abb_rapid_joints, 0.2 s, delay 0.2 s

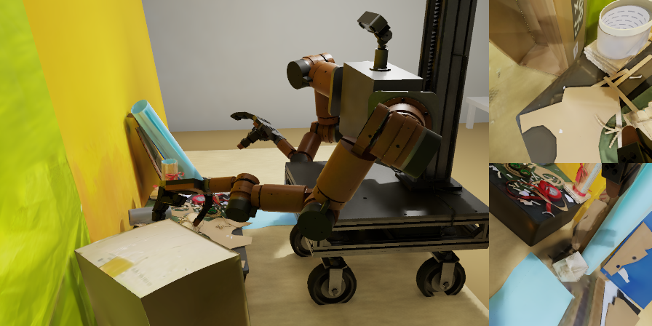R joints 85 -97 56 71 -104 -125 -44, 339 -559 189, 78 0 -62, 1 100 1, 150, tips -94 -46 167, -184 -207 115, -160 -231 112, -37 -91 42, -19 -109 35. L joints -118 -102 -94 60 -24 -9 -119, 606 52 92, 4 27 -96, 100 1 5, 109, tips -95 61 159, -147 176 146, -122 196 144, -37 91 43, -19 109 34. Camera 561 1713 911, -10 -93 -34, -99 10 0
T_ROB_R: MoveAbsJ [84.5,-97.2,55.9,71.3,-104.5,-125.3,-44.1], vmax, fine, tool0;
T_ROB_R: g_MoveTo 150.0;
T_ROB_R: Set_thumb [-94.0,-45.6,167.1];
T_ROB_R: Set_index [-184.0,-206.7,115.4];
T_ROB_R: Set_middle [-160.4,-230.9,111.5];
T_ROB_R: Set_ring [-37.5,-90.5,42.2];
T_ROB_R: Set_little [-18.9,-109.0,35.1];
T_ROB_L: MoveAbsJ [-117.6,-102.5,-93.9,59.8,-24.5,-9.4,-119.4], vmax, fine, tool0;
T_ROB_L: g_MoveTo 108.9;
T_ROB_L: Set_thumb [-94.7,60.6,159.2];
T_ROB_L: Set_index [-147.2,175.8,145.6];
T_ROB_L: Set_middle [-121.9,196.0,143.5];
T_ROB_L: Set_ring [-36.8,90.5,43.0];
T_ROB_L: Set_little [-18.7,109.4,34.5];

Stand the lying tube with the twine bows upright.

T_ROB_R: Set_index [-183.5,-206.4,115.9];
T_ROB_R: Set_middle [-160.1,-230.6,111.9];
T_ROB_R: Set_ring [-37.6,-90.6,42.0];
T_ROB_R: Set_little [-19.3,-109.2,34.4];
T_ROB_L: MoveAbsJ [-117.4,-104.0,-90.7,58.0,-18.7,-5.1,-125.6], vmax, fine, tool0;
T_ROB_L: g_MoveTo 107.9;
T_ROB_L: Set_thumb [-94.2,60.6,159.2];
T_ROB_L: Set_index [-148.1,176.6,145.0];
T_ROB_L: Set_middle [-122.3,196.4,143.3];
T_ROB_L: Set_ring [-36.9,90.6,42.9];
T_ROB_L: Set_little [-18.9,109.5,34.1];
